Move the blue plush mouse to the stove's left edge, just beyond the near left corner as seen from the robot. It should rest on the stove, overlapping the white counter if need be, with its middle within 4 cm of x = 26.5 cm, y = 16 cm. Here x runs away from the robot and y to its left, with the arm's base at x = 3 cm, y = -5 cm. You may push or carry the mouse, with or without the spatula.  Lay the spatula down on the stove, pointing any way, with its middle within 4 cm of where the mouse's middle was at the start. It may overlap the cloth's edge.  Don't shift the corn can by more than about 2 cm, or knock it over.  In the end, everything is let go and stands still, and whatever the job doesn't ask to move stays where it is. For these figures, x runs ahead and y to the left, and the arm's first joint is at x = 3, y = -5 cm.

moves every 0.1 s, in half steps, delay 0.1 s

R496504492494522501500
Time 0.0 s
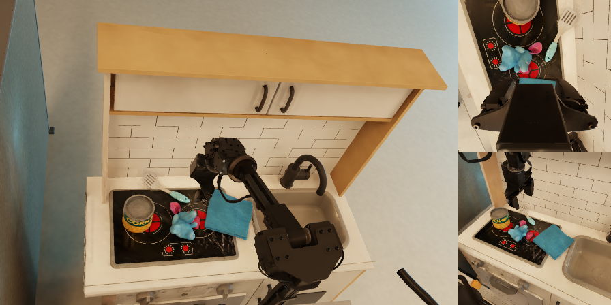C548 R527684382489598517503517401052

R494510478486542502500
R493518477484546501500
R491522478486546499500
R493524480486546499500
R496530482486546499500
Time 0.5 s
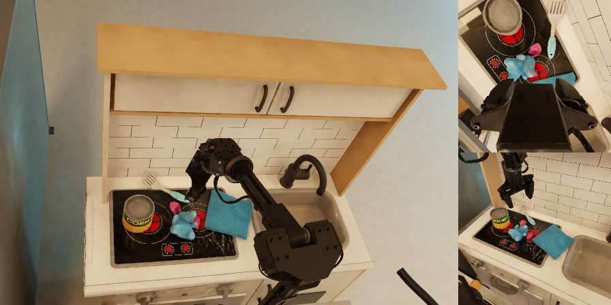C548 R525686381490598515457509410052

R496532482487546497500
R496532482487546497500
R497534485488546499500
R499534489490548497500
R499534492492548497500
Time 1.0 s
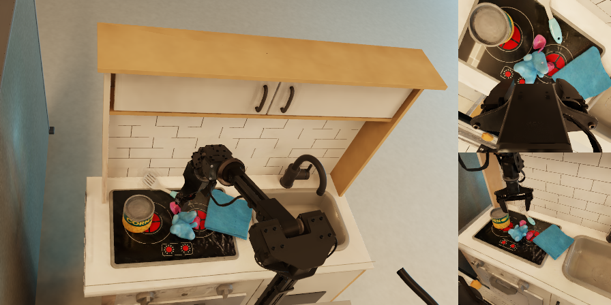C548 R525692377495600507420500440052

R498536493492546497500
R498536493492546497500
R498534493494548498500
R499534492495548496500
R500534493494546495500
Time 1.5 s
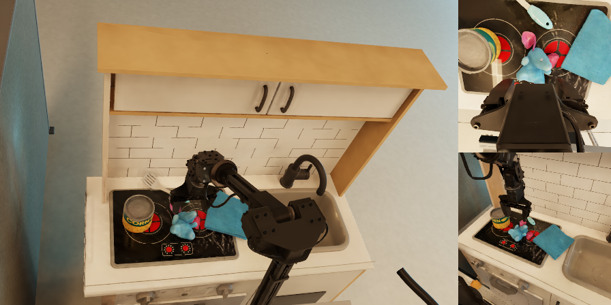C548 R524699377498600502401498484052

R499534494494546495500
R498532499495548496500
R498522499500526497500
R498510499
R498506499
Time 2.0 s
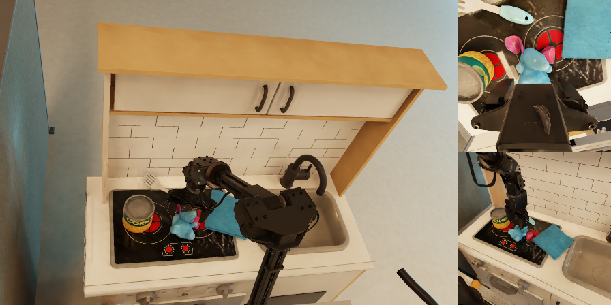C548 R524704377500600499401500514052

R498506499
R498506499
R498504499
R500504497
R500502497
hold
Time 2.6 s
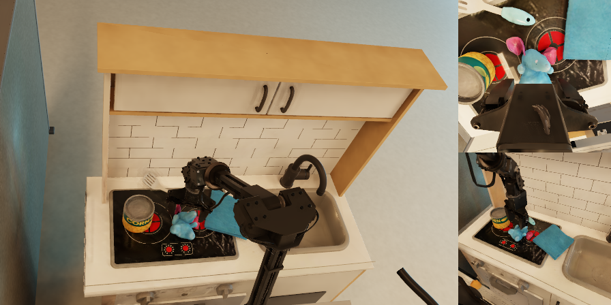C548 R524705377500600500401500514052

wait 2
R498522496497500500500
R499542494
R500554493
R499556494
R499550494
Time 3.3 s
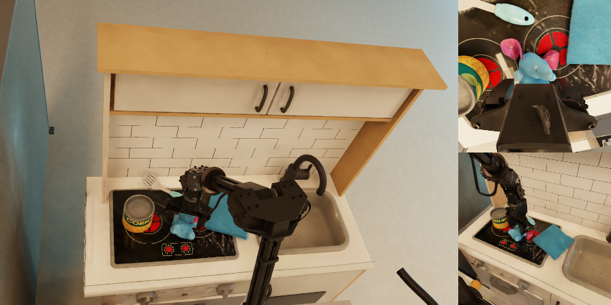C548 R524714376501600500401501514052

R501542496
R500530497
R500520497
R500508500499498502460
R499502502499498502460
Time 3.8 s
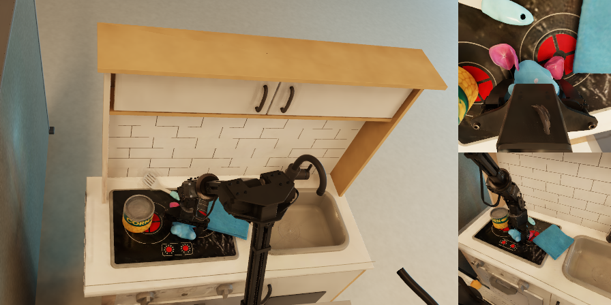C548 R524721376501600500401501513040

R500502500499500502461
R501502498499500502461
R501502498499500502461
R502480504500502500490
R500458510503504500490
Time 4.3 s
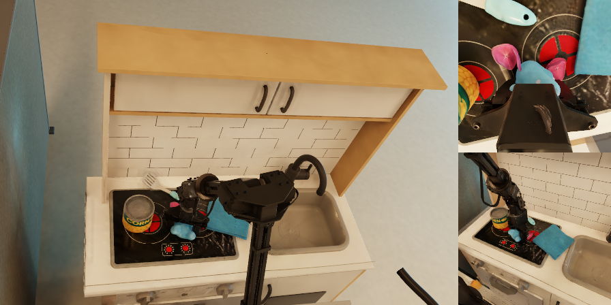C548 R524721376501600499401501512040

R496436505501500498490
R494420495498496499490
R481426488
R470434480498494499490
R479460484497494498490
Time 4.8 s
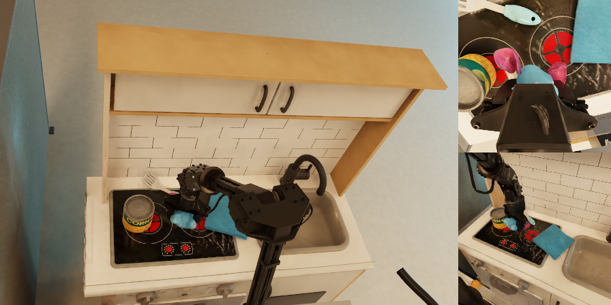C548 R520707375499600502401499512021

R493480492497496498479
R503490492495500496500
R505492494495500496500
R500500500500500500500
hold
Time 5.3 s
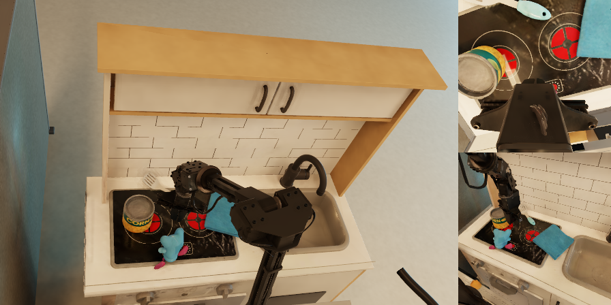C548 R519705375499600502401499511000

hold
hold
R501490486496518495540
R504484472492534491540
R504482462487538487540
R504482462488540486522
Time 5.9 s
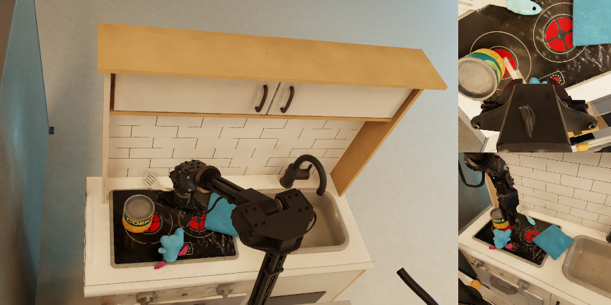C548 R518703372503600499405503532043

R501486463490540487508
R501490463491540485500
R505498461491540483500
R505502461491538483500
R505500474493520490500
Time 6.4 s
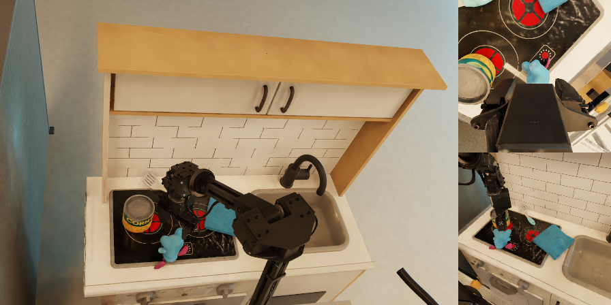C548 R517701365510599490426514566050

R504498485495502496500
R505498491
R505498491
R505498491
R505498491
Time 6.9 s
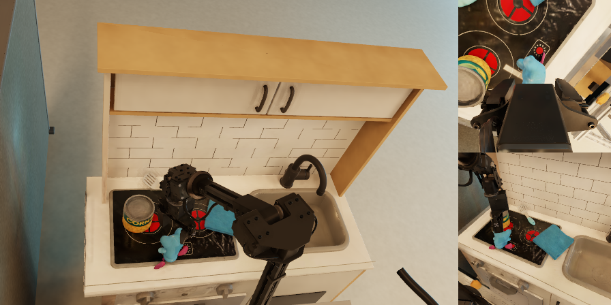C548 R518701364511599489427516567050

R504498495
R502500497
hold
hold
R505522496500502497500
R512546494500504497500
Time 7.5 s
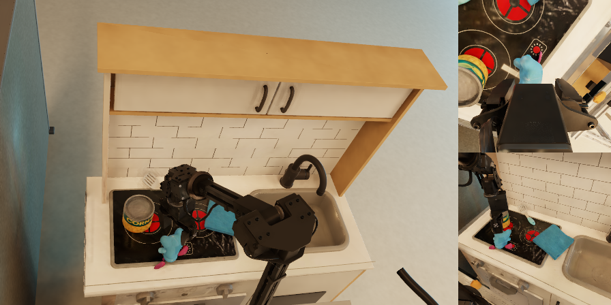C548 R519702363513598487428518567050

R510554497
R503554502
R504540505505500504500
R502530507505502504500
R497518510506502505494
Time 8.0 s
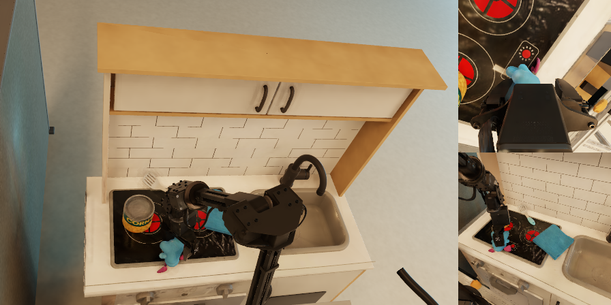C548 R521712359516597484428523566050

R496510512506500505494
R495506514509500505488
R493506512509502505488
R496506512506502505488
R496506512506502505488
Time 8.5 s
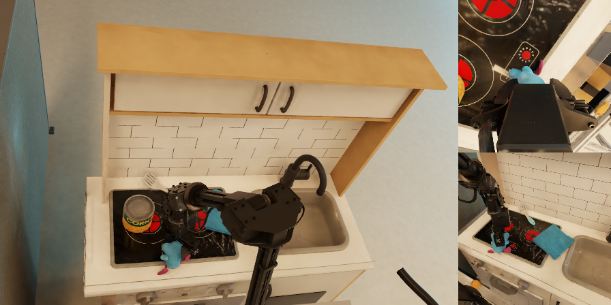C548 R521712360515598485428522566033

R497504508505500504488
R498504506503500502488
R498502503502502501488
R499500502500500500488
R500500503500500500488
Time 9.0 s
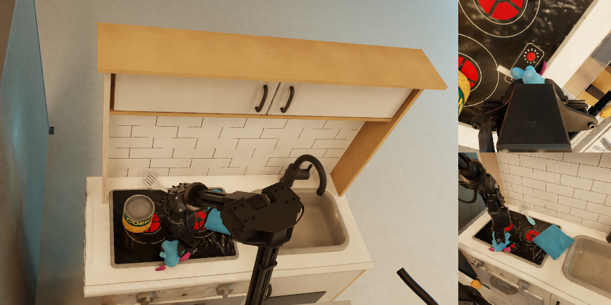C548 R520713360514598486428520566021

R500502500500500500489
R500500500500500500494
R499500502500500500494
R494488498503502502494
R491476495502504504504
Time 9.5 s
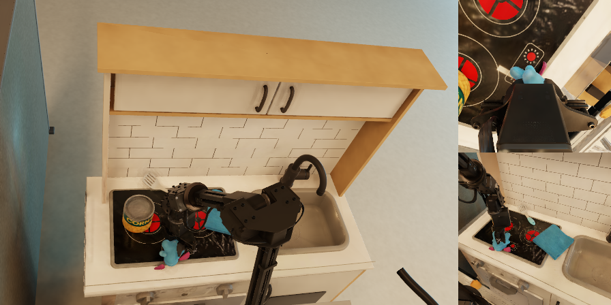C548 R520713360514598486428520566021

R489468494504506505500
R490460493506506505500
R495472494
R500488490
R501494488494500498500
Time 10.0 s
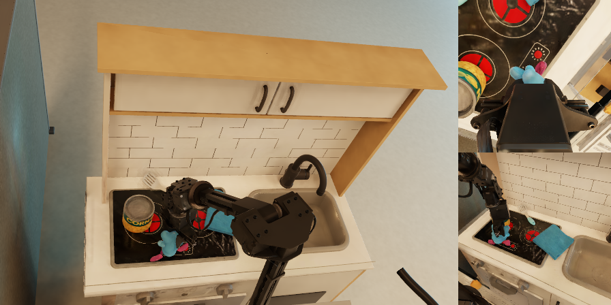C548 R519707363509599494429511570021

R501494486492500497500
R503494487492500497500
R503496487494502498500
R501496488
R500496493
R501498496
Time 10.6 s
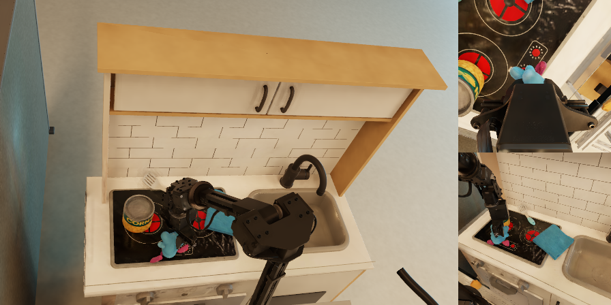C548 R519707361510599492429512570021

hold
hold
hold
R478502499508506509500
R458502498518512519500
R444502500525514524500
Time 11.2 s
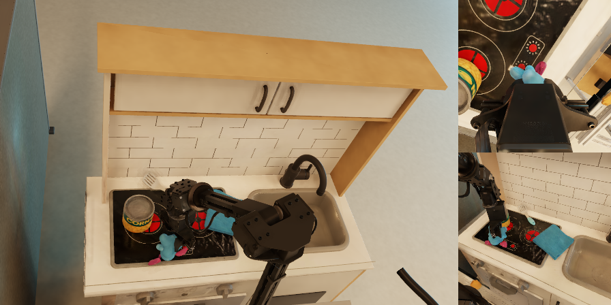C548 R516707359507599492433510574021

R436502508529516528500
R436502508528516529500
R436502508528516532500
R437506510525516529500
R444510507521512526500
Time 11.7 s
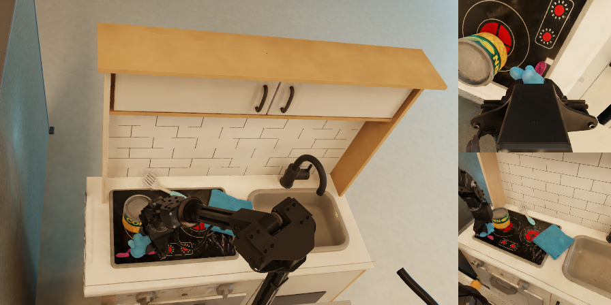C548 R502707359484598513447481583021

R458510508517508521500
R468514508512508517500
R471514511513508515500
R476512512512506514500
R478510509510502510500
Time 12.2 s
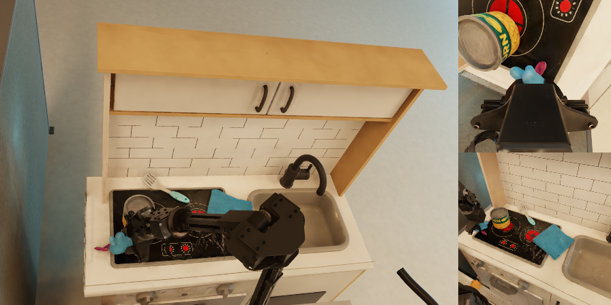C548 R494710358473594521458469585021

R481508511510502510500
R484504511510500507500
R489506511511500506500
R490510510510498507500
R490512510508498506500
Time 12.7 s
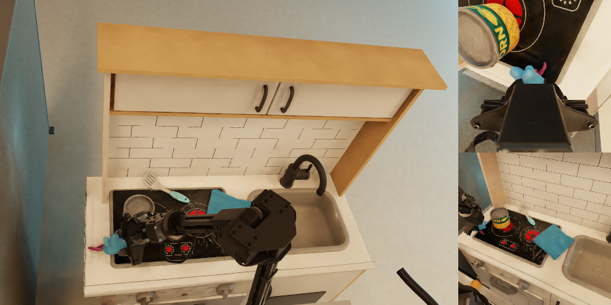C548 R492712358470592523459465585021

R494508511508500503531
R493502512509500505531
R493498512509500505521
R494498511508500503500
R494500511506500505500
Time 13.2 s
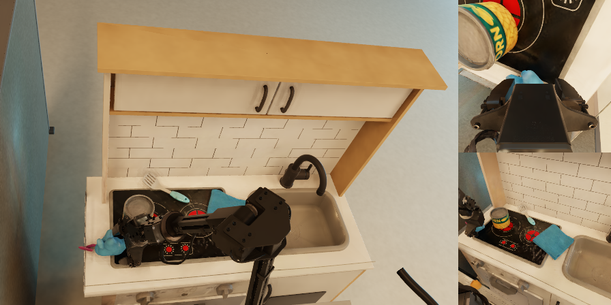C548 R492714358470592523461466585050

R494498511509498505500
R497498508506500502500
R498500503
hold
hold
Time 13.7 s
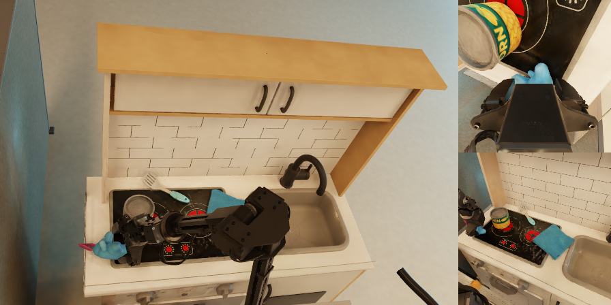C548 R491713359468591526461463584051

hold
hold
R505486496
R510472493
R521448496494508501500
R529428502488516499500
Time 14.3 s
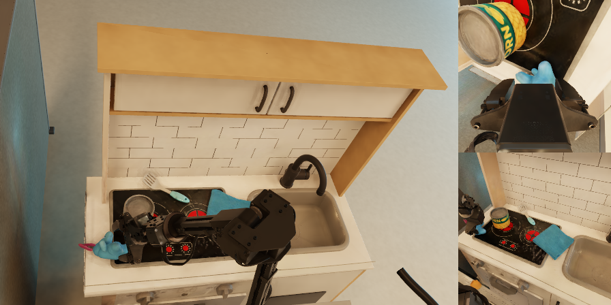C548 R491708359466590528463460584051

R540436523478530493500
R545450553470542492500
R547470574470548490500
R549484581471548488500
R548498579471548485492
